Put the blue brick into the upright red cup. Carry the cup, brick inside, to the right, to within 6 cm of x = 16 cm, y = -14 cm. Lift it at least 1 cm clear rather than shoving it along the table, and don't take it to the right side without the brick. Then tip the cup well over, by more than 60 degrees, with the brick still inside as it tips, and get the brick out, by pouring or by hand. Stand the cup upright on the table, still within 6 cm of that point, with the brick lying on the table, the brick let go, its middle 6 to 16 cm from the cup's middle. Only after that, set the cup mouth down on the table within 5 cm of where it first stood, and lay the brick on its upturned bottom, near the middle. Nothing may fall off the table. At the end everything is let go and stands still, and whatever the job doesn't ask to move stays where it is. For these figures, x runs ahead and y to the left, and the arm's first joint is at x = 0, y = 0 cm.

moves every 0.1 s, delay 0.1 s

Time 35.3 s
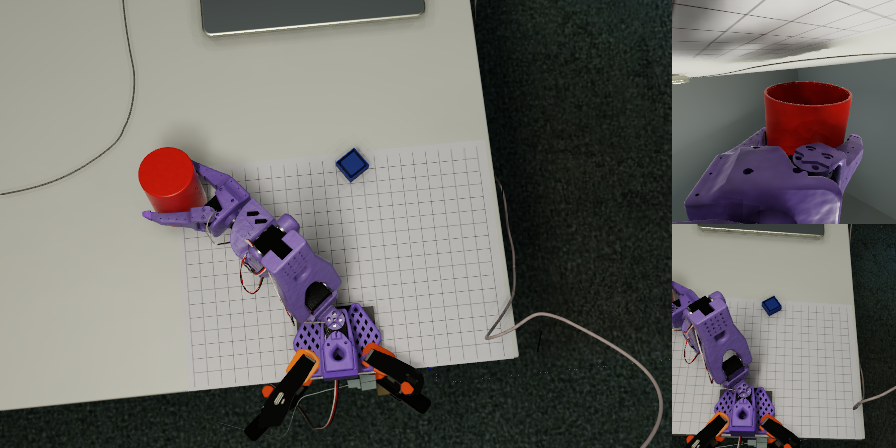C579 R451790323428508569570508571072

R498515497504498497490
R498507498503499499490
R498502498
hold
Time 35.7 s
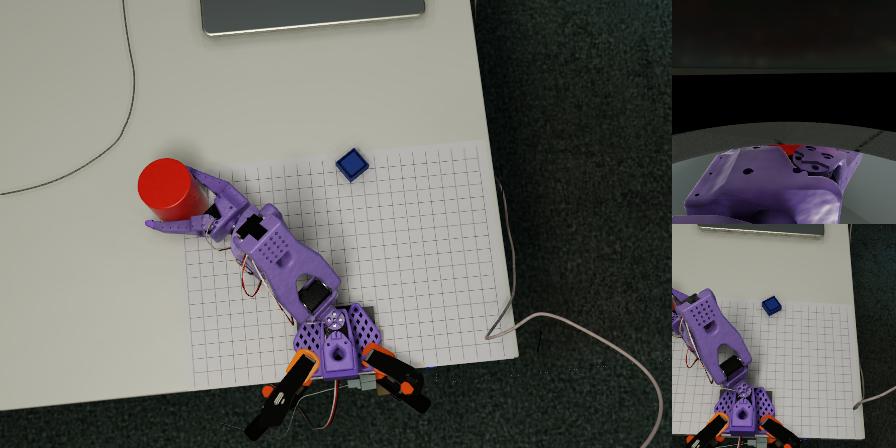C579 R450795322427507568568501573072

R499500498
R499500498
R499500498
hold
hold
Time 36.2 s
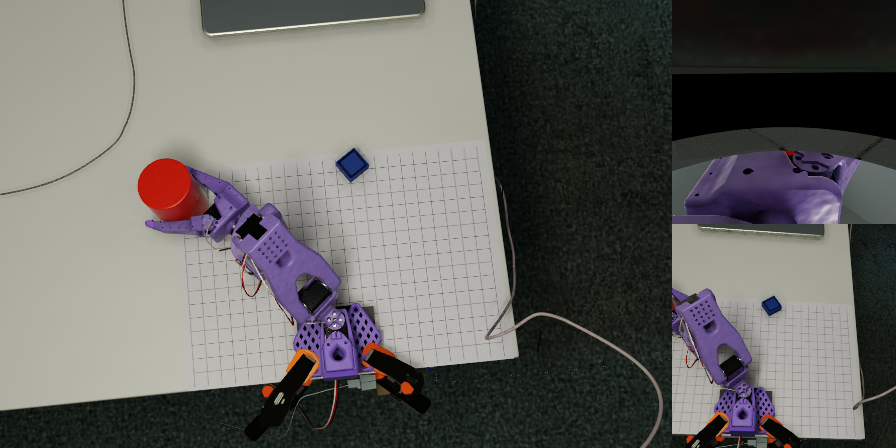C579 R450795322427507568568500573072

hold
hold
R500500501500500500516
R502500503500501500516
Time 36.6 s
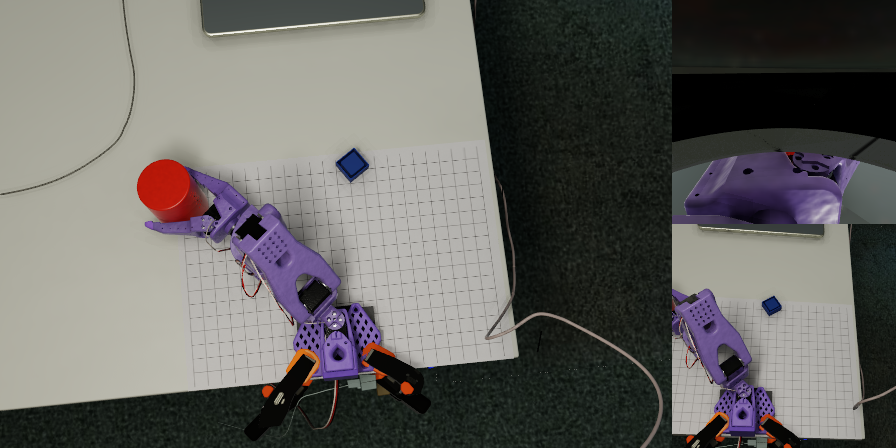C579 R450795322427507568568500573072

R505499500498502498514
R508498498498502497500
R508492498497502497500
R506486499496502496500
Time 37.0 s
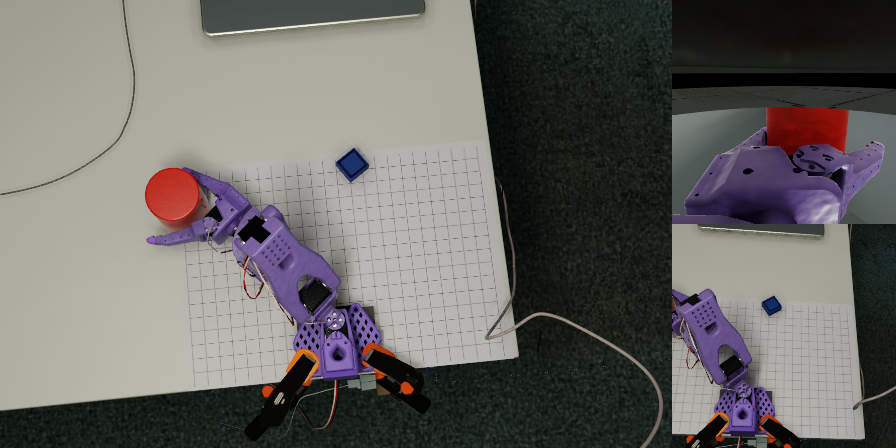C579 R451793321427509568568500573087

R505480501495502495500
R504478502495502495500
R504476504495502497500
R505477506494504498500
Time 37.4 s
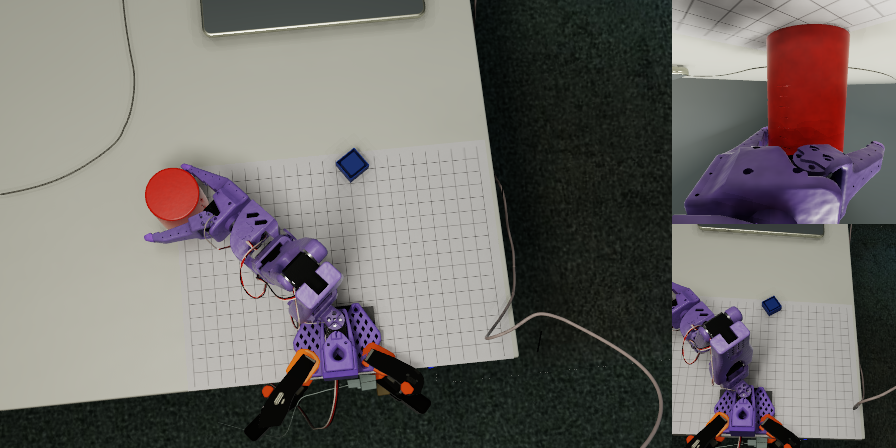C579 R452786321428518567568500573087

R512481510490508498500
R519485513486512496500
R530494517481519497500
R539503520477525497500
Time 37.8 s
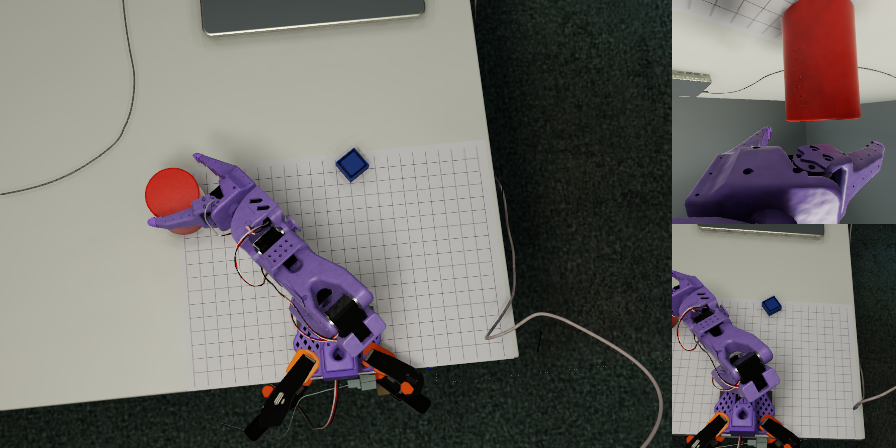C579 R458781324439539569576507564087

R542511517475527498500
R542514514476529500500
R543515511476530500500
R543515508476531501500
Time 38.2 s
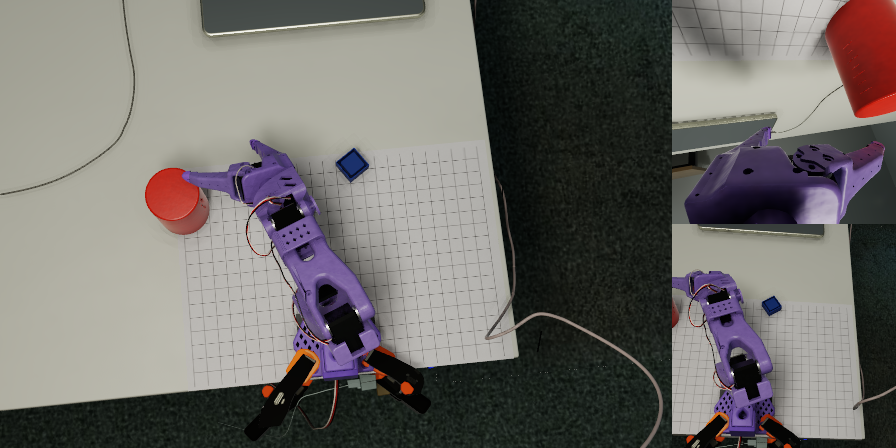C579 R474785330467565568595520525087

R542515504477532502500
R542516500476532503500
R542515497477533503500
R541514494478534504500
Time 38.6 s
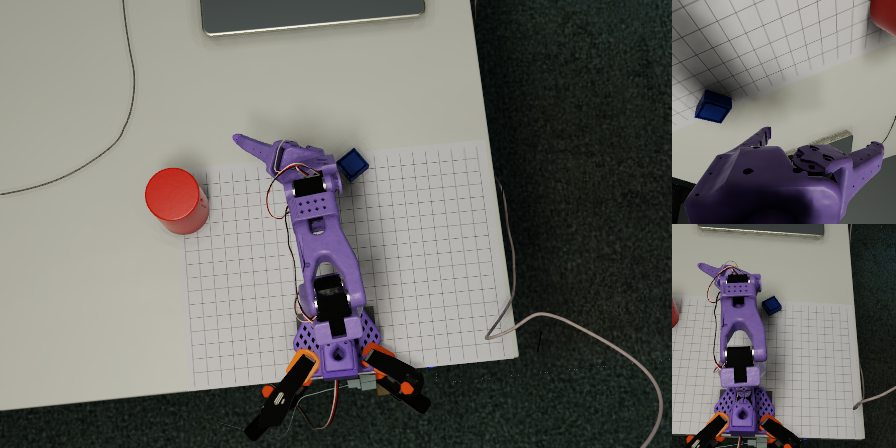C579 R491792331493586550594523474087

R538514491479533504500
R535513490480532504500
R525509492485524503500
R517505493491516502500
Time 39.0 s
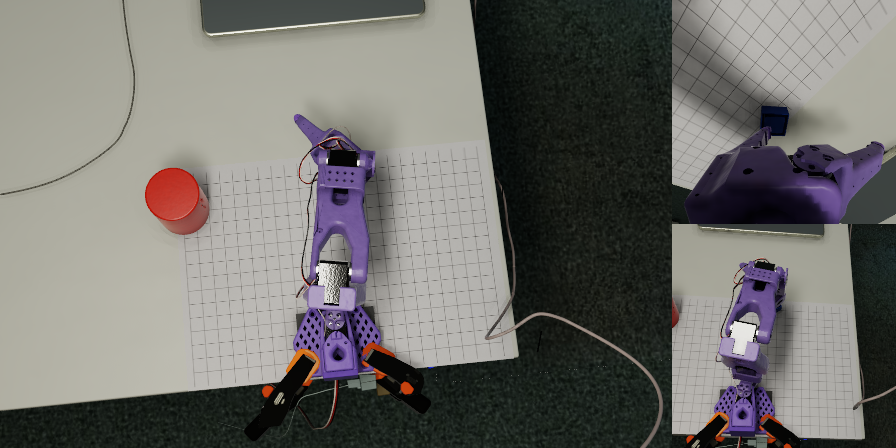C579 R505798328504597523572513432087

R509502496496510501500
R504501498498505501500
R503500498499503500500
R503500498
